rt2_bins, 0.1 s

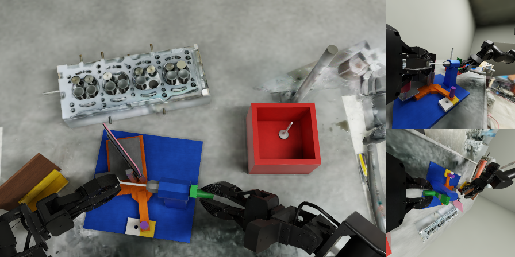R 298 -30 96, 44 76 -48, 86 -21 47, 19. L 335 172 130, 44 -88 -16, -24 6 -97, 22. Camera 156 16 993, 32 -3 -95, -9 -100 0

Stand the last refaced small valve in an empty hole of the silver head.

0 128 128 128 128 128 128 255 130 137 128 128 128 128 255
